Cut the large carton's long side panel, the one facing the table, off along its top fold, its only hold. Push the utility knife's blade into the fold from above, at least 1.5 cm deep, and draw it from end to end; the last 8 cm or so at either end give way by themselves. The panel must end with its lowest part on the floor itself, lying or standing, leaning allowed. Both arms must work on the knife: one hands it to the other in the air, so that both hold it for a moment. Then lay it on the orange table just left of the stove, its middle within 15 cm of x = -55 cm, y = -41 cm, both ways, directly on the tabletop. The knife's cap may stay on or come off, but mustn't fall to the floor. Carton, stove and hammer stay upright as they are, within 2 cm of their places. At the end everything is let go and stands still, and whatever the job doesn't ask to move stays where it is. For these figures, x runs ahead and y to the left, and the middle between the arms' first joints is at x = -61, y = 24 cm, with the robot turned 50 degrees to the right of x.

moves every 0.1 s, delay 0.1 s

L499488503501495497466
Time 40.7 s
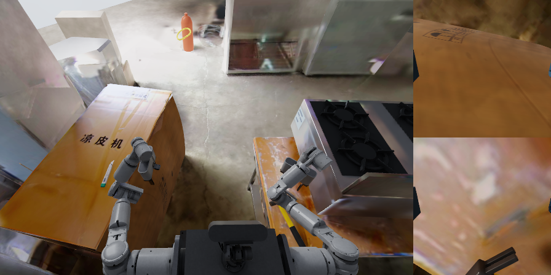C551 R619764373501600494577495436094e581727344 L418754383502600500500500400094e386719346

R497501500 L500475506502491494466
R497501500 L493462510504486491477e480471496
R498501500 L485453513505480488491e471465492
L474454513506479488500
L469458513506480489500
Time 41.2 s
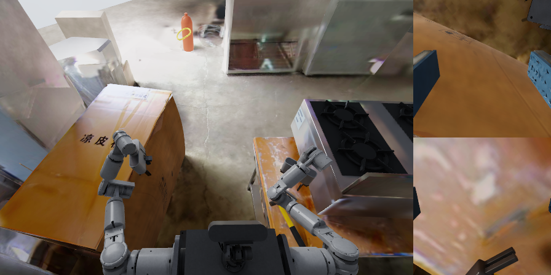C551 R619764373501600494577495436094e581727344 L412737387516598508526504403063e376708343

L462463512506479489500
L457466511507478489500e465483476
L454470509507478490500e464486473
L452472508507478491500
L451475506507478491500
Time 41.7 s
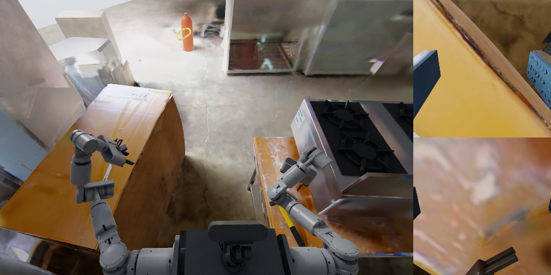C551 R619764373501600494577495436094e581727344 L389719392528592529563506423062e360700331

L451477504507478491500
L454479501507478491500
L456480499507478491500
L468485498506483494500e484501479
L480489498504488496500e488500484
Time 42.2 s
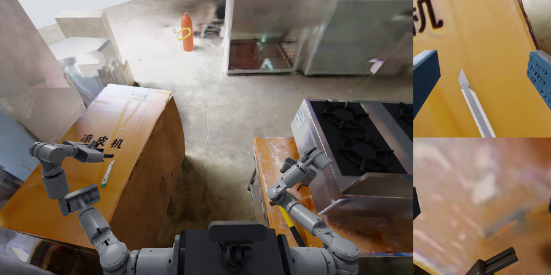C551 R619764373501600494577495436094e581727344 L364706392525581553590501456062e350699320

L491495500502494498500
L499499501
hold
hold
L501499502
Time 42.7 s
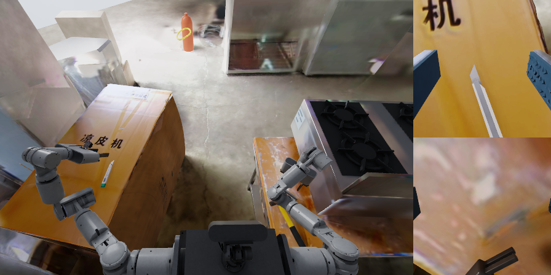C551 R619764373501600494577495436094e581727344 L360704391522579557593501463062e347700316

L501499502
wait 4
L499502499499499499500e499501499
L494508497499498498500e496505494
L489514493499496497500e492510487
L484520489497494496500e489512481
L480523486497493496500e487513475
L477524482497492496500e486513469
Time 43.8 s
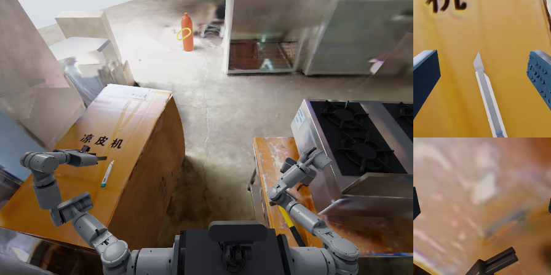C551 R619764373501600494577495436094e581727344 L355711388523580556595494470062e344703309

L476523479496491497500e485509465
L476520477496490498500e486503462
L478516477497491499500e487498461
L482511477496492501500e489491462
L488506479496493503500e492483466
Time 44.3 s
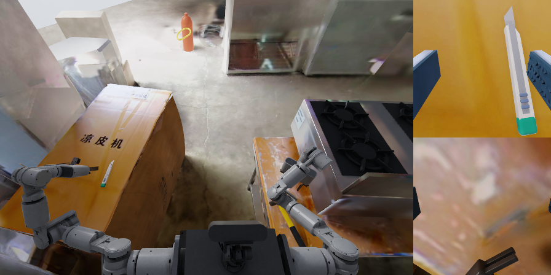C551 R619764373501600494577495436094e581727344 L343720377517582555599489487062e337705291

L495502484496495504500e494478471
L502502488495497504500e497473478
L510500493495499504500e499471484
L516501497495500505500e501470491
L521502500495502505500e503472497
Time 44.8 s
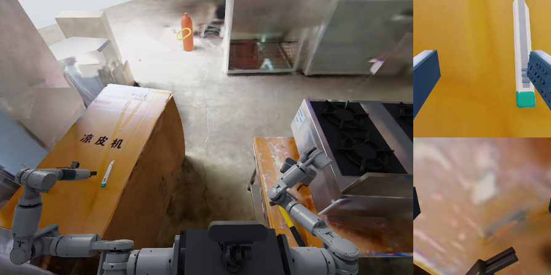C551 R619764373501600494577495436094e581727344 L343721370508586550600494495062e335693278

L524505501495504504500e504475502
L524508502495504503500e504480505
L521506503496503502500e504483506
L517506502497502501500e504488506
L510504501e502494503
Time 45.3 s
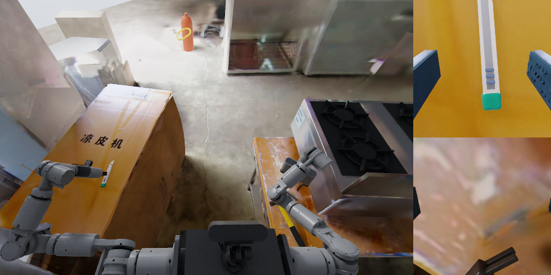C551 R619764373501600494577495436094e581727344 L356723371505591542599500490062e337680279

L503501500e501498501
hold
hold
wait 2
L500512500500501500480
L499524500500501500480
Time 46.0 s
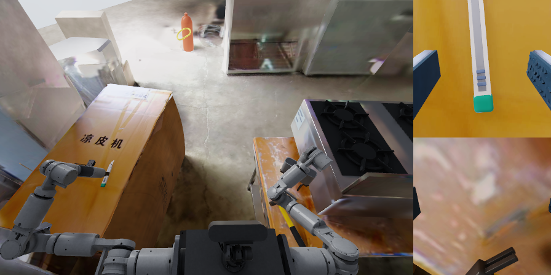C551 R619764373501600494577495436094e581727344 L358724372505591542599500489057e337680280

L498527499500500500490
L498527499
L499519500
L500511500
L500507500
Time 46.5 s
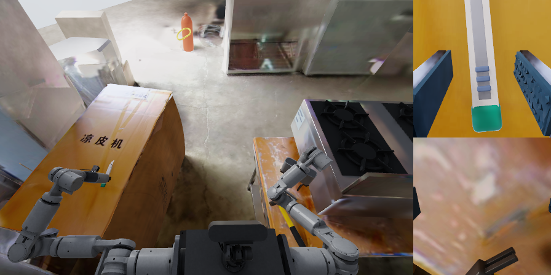C551 R619764373501600494577495436094e581727344 L357736371505591542599500488043e335690279

L500505500
L500503500500500500460
L500501500500500500460
L500500500500500500469
L500500500500500500481
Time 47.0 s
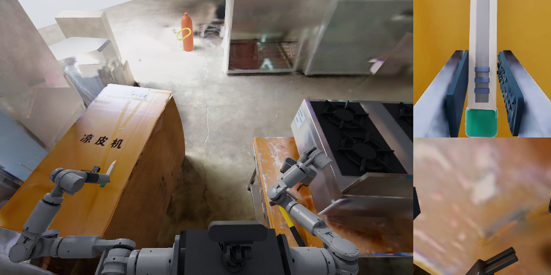C551 R619764373501600494577495436094e581727344 L357738371505591542599500488020e335691279

L500500500500500500482
L500500500500500500482
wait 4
L500496506498501502490
L501491513496503504490
L503486523494505507490
L504482530492506509490
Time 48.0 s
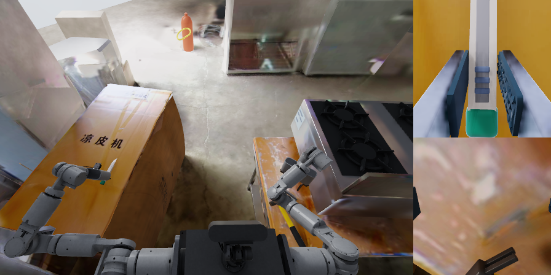C551 R619764373501600494577495436094e581727344 L358735376502593538599504485019e339679284

L508479537492507512490
L513478541493508514490
L519477547493511517490
L524477552494513520490
L530479554496513522490
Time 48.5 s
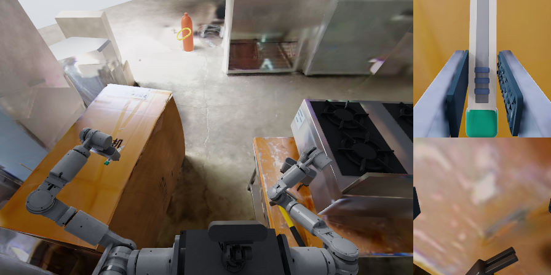C551 R619764373501600494577495436094e581727344 L364723399482595526591526467019e367649310

L534481554497514523490
L537483553498515524490
L538485553499516525490
L540488551499517527490
L541491549500517529490
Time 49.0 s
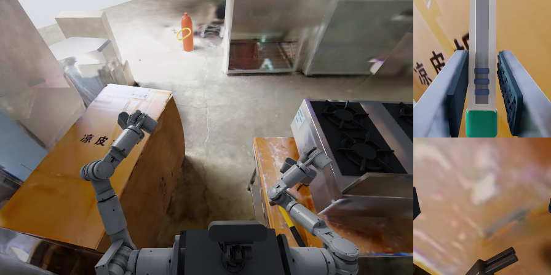C551 R619764373501600494577495436094e581727344 L382712428450580533557559443019e406651336

L539494544499516529490
L536496539498515529490
L530500532496514530490
L524503526495513531490
L515506516495508524490
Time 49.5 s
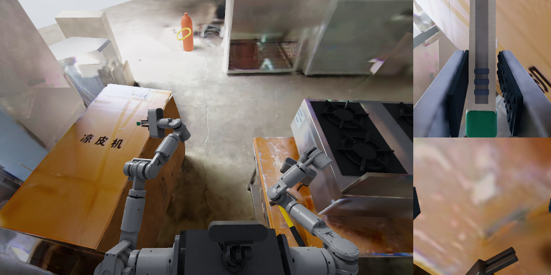C551 R619764373501600494577495436094e581727344 L399709448427550547505573432019e437671346

L507507508496504517490e515535503
L503505503498502508490e504512501
L501502501e498498500
hold
Le497495500
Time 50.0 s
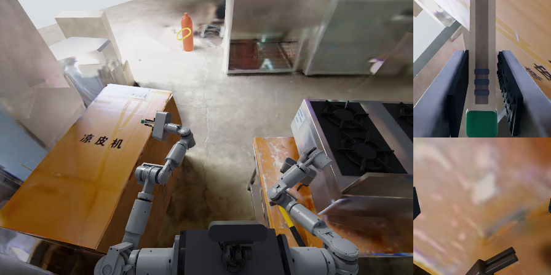C551 R619764373501600494577495436094e581727344 L402711453421532551480567428019e445687347

Le496494500
Le495493500
Le495494500
Le495494500
L501506500e497493500
L501513500e496494500
L500514500e494494501
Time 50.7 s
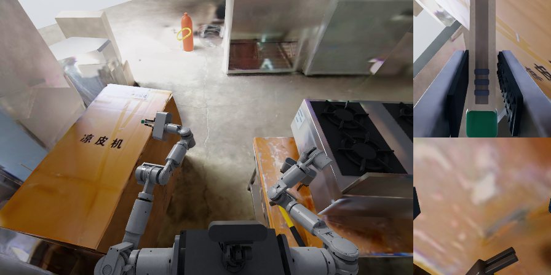C551 R619764373501600494577495436094e581727344 L403712453420532551480567428019e446687347

L499513500e494495501
L499512500e495498501
L500512500e496500501
L500511500
L500510499e497499501
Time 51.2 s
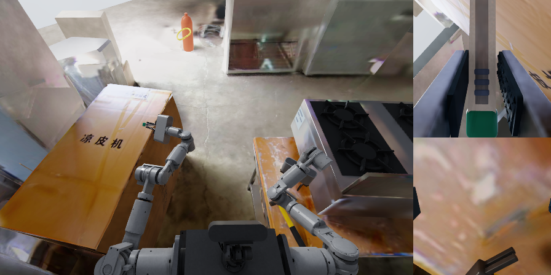C551 R619764373501600494577495436094e581727344 L403718454420531552480568429019e445687348

L499505498e496493500
L499501496
L498498486497500501490
L496495477494499502490
L494494469492498503490
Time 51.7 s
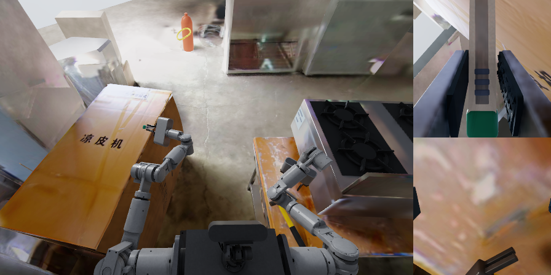C551 R619764373501600494577495436094e581727344 L403720449420532551479565427020e442679347

L494493463492498502490
L493493461491498502490e482465491
L492494461491498502490e482472491
L492494460491498502490
L492493460490498503490
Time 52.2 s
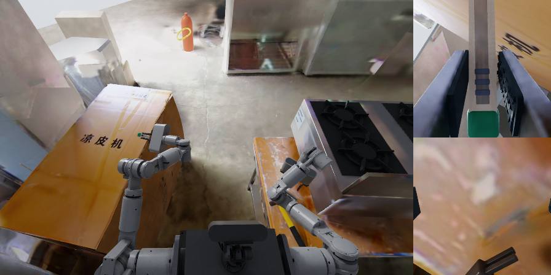C551 R619764373501600494577495436094e581727344 L399717429417536543480552417020e435661342

L492495460488498502490
L492495460488499501490
L492495461489499501490
L492496460488498501490
L492496460486499499490
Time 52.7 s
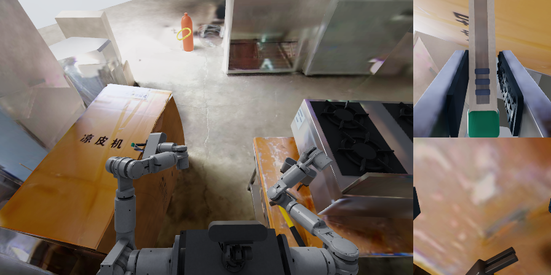C551 R619764373501600494577495436094e581727344 L396716409415542533480533408020e430649336

L491497460484500497490
L491498460483500495490
L491500459483499494490
L491500459484499494490
L491501460484498494490e472493491
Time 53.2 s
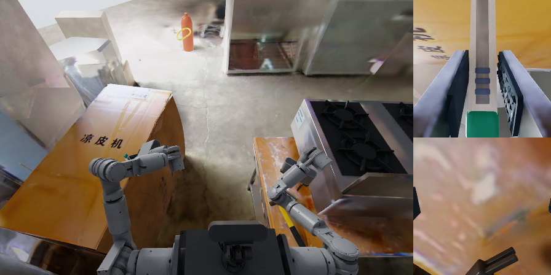C551 R619764373501600494577495436094e581727344 L391714385419556516482502402020e418639328

L491501460484497494490e473496493
L491503459485497494490
L491504459485497494490
L491503459485496494490
L492504459486495494490
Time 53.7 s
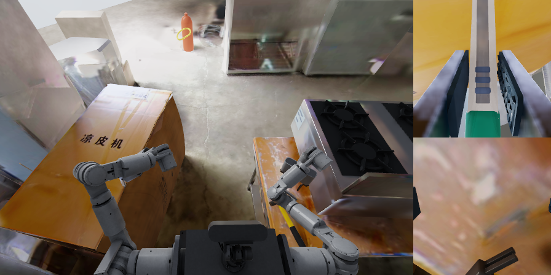C551 R619764373501600494577495436094e581727344 L386716363425566494485475404020e405636323

L492505459485496495490
L492505463486496496490
L493505467488496497490e481507501
L495504474491497498490e484508502
L496504481493497498490
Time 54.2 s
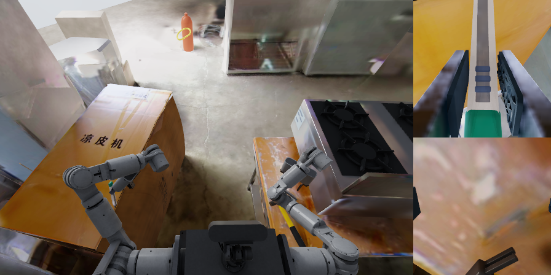C551 R619764373501600494577495436094e581727344 L382718343431567473489453412019e395637321

L497503483494497498490
L497503482494498498490
L496504482494498498490
L496504482495498499490
L497503486496498499490
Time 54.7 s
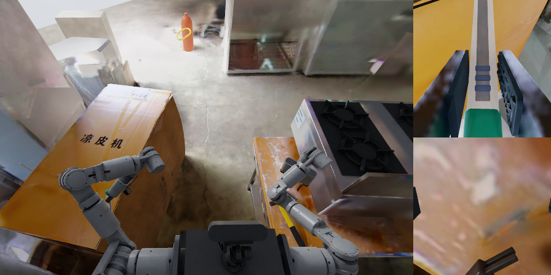C551 R619764373501600494577495436094e581727344 L380719335435566464491445417019e390639321

L498502490497498499490e489508502
L499501495e492507503
L500501498
hold
hold
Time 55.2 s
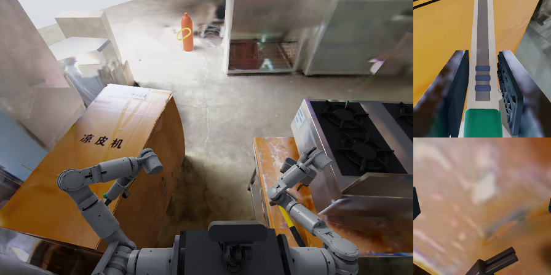C551 R619764373501600494577495436094e581727344 L379720330436565460492442419019e387641321

L500501499
L500502499
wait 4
L500502501
L500503501
L500502500
hold
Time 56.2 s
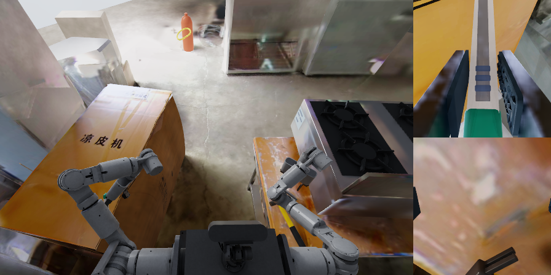C551 R619764373501600494577495436094e581727343 L379720330435564459492441420019e387641321

hold
hold
R487497509505495498466 L502492505
R475493518509489495466 L503484510
R458487530514482493477 L502481511
R445481539519478491490 L502480511
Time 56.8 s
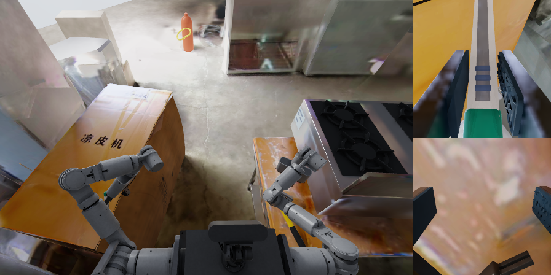C551 R611762379507600504584497445067e575728340 L380717332436565459492441420020e387640321

R441478539520476490500e496525483 L508485516507503493490
R443477537520476490500e502522488 L514490521514506486490
R443475536520476490500 L519489527519507480490
R442473537520476490500 L522488532522509477490e464502471
R441472535520476490500e504510495 L525487536523509477490e463508474
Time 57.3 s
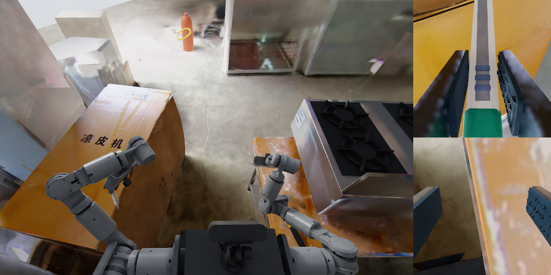C551 R580748401513587547599493486061e570737331 L387710344451585481473464411020e381637312

R442471533520475490500 L528488538522509476490
R441470531521475489500 L531488541522509476490
R439470529521475489500 L534488545523510477490
R439470526522475490500e524508509 L538490549522510479490
R438470523522474490500e533506516 L542493553520509480490
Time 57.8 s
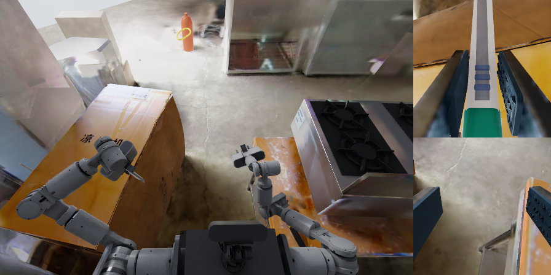C551 R546732418497560580592470526060e572741329 L405704367494596527452521415019e364645302

R441473520522474488500 L543497553516508484490
R440474516523475489500 L544500552513507488490
R441478510522475489500e533499515 L545504551510506492490
R442481506522474489500e536493519 L545508550508505494490e520506533
R445484501522474489500 L547511549506504496490e527505536
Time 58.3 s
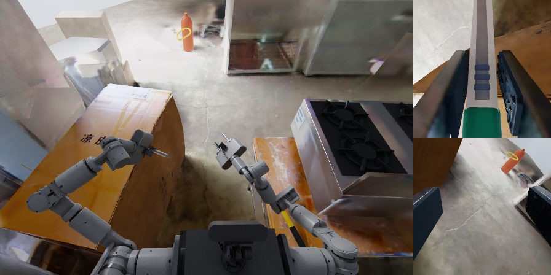C551 R512718426462527589563437546060e588743335 L429703396523583550451554432019e364652310

R445488495521475490500 L547512548504503497490
R457493494517480492500 L549512547506503495490
R470498493512486494500 L550512546509504493490
R485499496506493497500 L545508540512505488490
R497499499 L540505535514506483490
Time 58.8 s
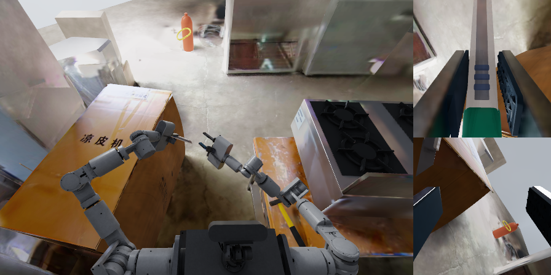C551 R489714423434509575534415540060e599739341 L456708423536571560454570445019e377656327

L526503524511505486490
L515500514508504490490
L507500506505502495490
hold
hold
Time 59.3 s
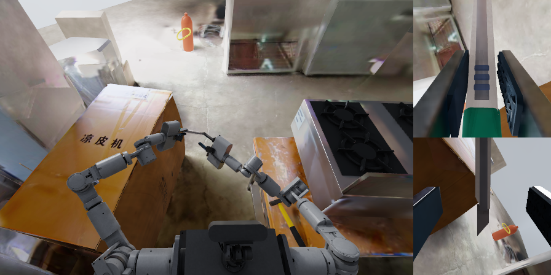C551 R488714423433509574534415540060e600738342 L466709432552553567466585459019e374667332

hold
hold
R493502510500500501481
R485504520500500501481
R480504524500500500491
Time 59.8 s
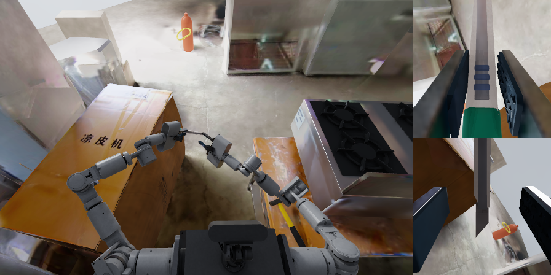C551 R487715427434508574534415540047e598737342 L466709432552553567465585459019e374667332

R477504526
R482502518
R488501511
R494499505501500501460
R498499501501500501460
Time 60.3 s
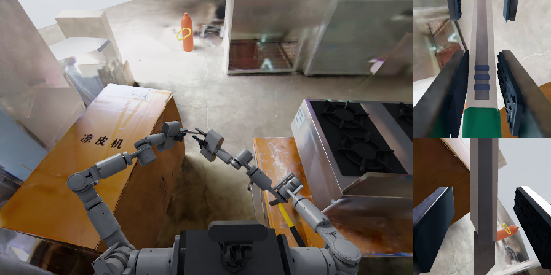C551 R478717437434508575534415540037e590729343 L466709432552553567466585459019e374667332

R499500500500500500469
R500499500500500500481
R500500500500500500481
R500500500500500500481
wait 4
L500500500499500500537
L500500500500500500537
L499500500500500500529
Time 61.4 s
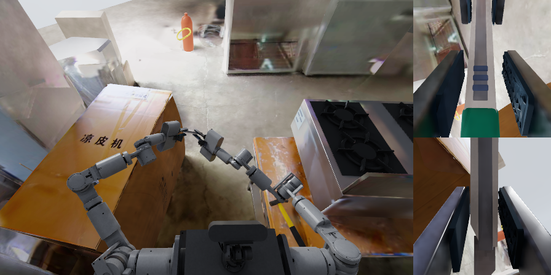C551 R478716437434507574535415539019e589729343 L466709432552553567466585459033e374667332

L499500500500500501515
hold
hold
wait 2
L498499500501499496500
L496497500503499491500
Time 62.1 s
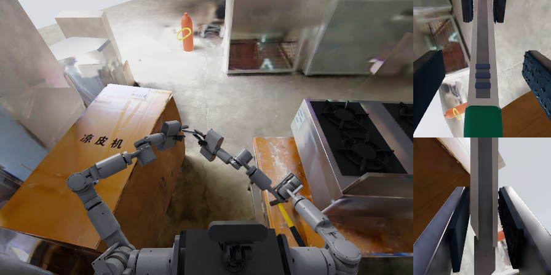C551 R478716437434507574535415539019e589729343 L466708432553552567467585460055e372668331

L492496499505499487500
L489496499506499484500
L484496498507501482500
L480495498507503479500
L484498498503504486500
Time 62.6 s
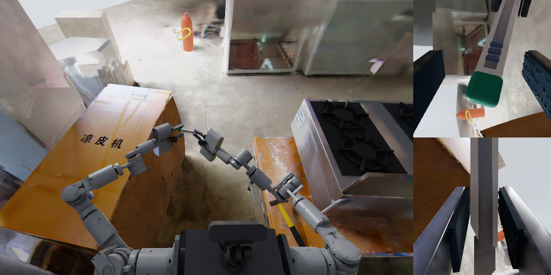C551 R478716437434507574535415539019e589729343 L462705432563530572491594468055e360684327

L490501498499505494500
L494494499498504496500
L495494500498503498500
L497496499496505500500
L496497499495505500500
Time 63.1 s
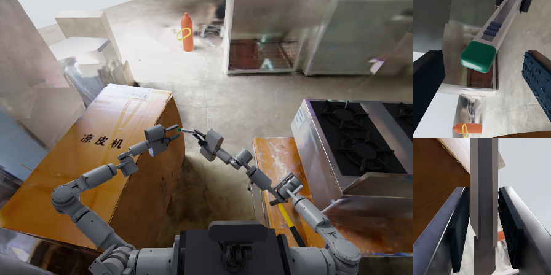C551 R478716437434507574535415539019e589729343 L456706431573521565503594465055e360673323

L496496499492506500500
L498499499488507499500
L499498498486506499500
L499501498482505497500
L500500498480505494500
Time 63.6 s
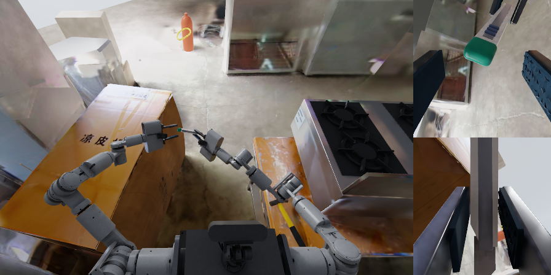C551 R478716437434507574535415539019e589729343 L454705431580531551503583444055e374656327

L501501498478504492500
L500503499476501490500
L500503499473500487500
L500501499473499485500
L500502499474497484500
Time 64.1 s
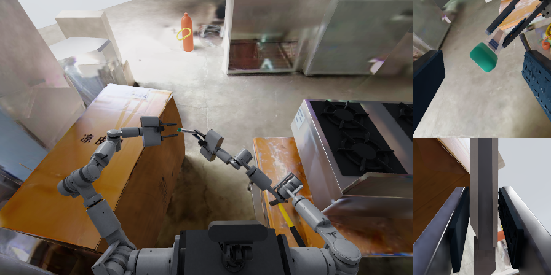C551 R478716437434507574535415539019e589729343 L454704430589532534516547413055e385660336

L500502499474496483500
L500501500474495483500
L500501500475494482500
L499500500475493481500
L499500500481495486500
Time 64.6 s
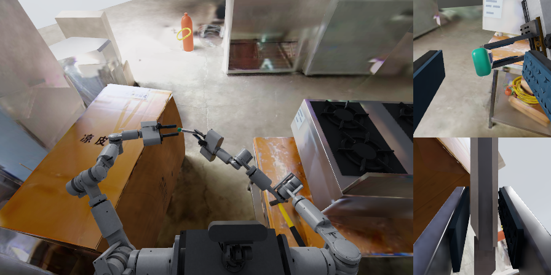C551 R478716437434507574535415539019e589729343 L454704430594516530531491406055e385670341

L499500500487496490500
L500500500493498495500
hold
hold
hold
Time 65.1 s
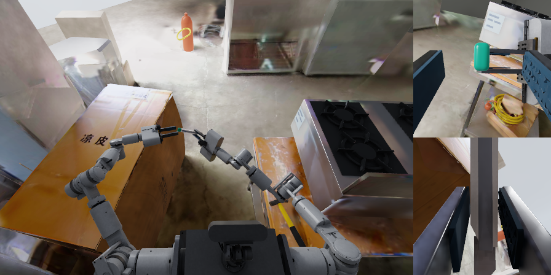C551 R478716437434507574535415539019e589729343 L454704430594509532533471410055e383672341

hold
L507501503500500500475
L514503505500500500475
L513503505500500500485
L509502504
L505501501500500500468
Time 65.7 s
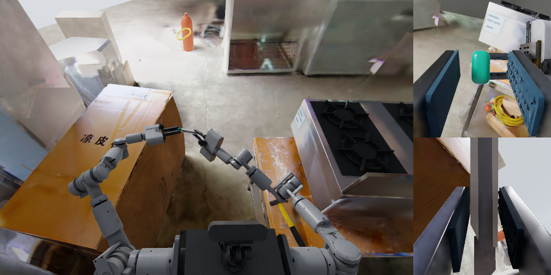C551 R478716437434507574535415539019e589729343 L459705431594509532533471410033e386672342

L501501500500500500468
L500500500500500500480
L500500500500500500490
L500500500500500500490
L500500500500500500490
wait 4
R500500500500500500526
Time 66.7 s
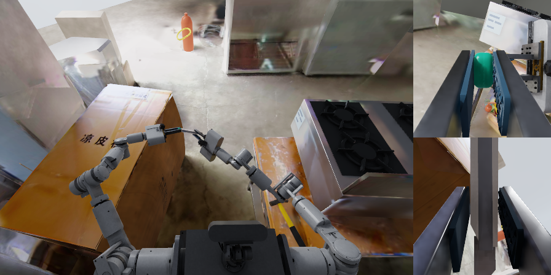C551 R478716437434507574535415539019e589729343 L459705432594509532534471410011e386672343

R500500500500500500526
R500500500500500500519
R500500500500500500506
hold
hold
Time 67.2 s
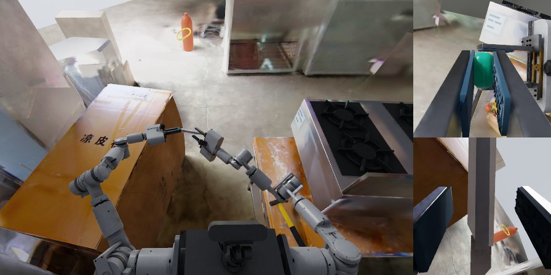C551 R478716437434507574535415539044e589729343 L459705432594509532534471410011e386672343

hold
R508499490500500500515
R516498481500500500515
R521498478499500499506 L496500505497495501490
R521496476 L491501509495490502490
R517497481 L482499516492482503490
